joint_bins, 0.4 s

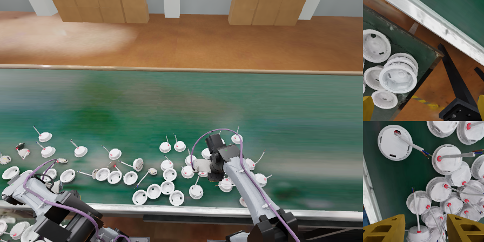R joints 17 83 74 -70 1 -70, 274 -147 184, 20 4 -98, 98 -4 20, 35. L joints 66 90 74 -74 0 33, 107 479 146, -1 0 -100, 55 -83 -1, 92. Camera -72 -12 902, 68 2 -74, 3 -100 1

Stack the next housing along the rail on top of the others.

done
